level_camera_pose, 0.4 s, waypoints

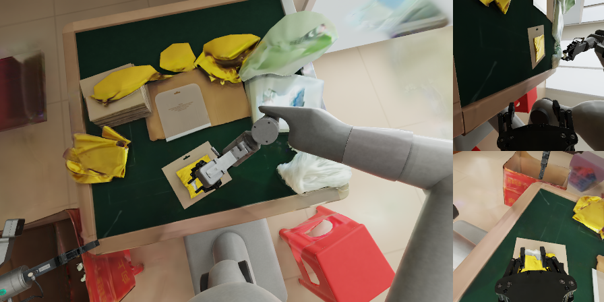R -90 576 14, -71 51 -49, -64 -17 75, 26. L -382 589 -154, 80 45 39, 42 -89 17, 70. Camera 703, -1 98 19, 100 1 0
R478644254429551451436483575026 L405647211580545539542411517070

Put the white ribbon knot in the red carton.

R452645238411515458457499590000 L425645225590516542514401507070
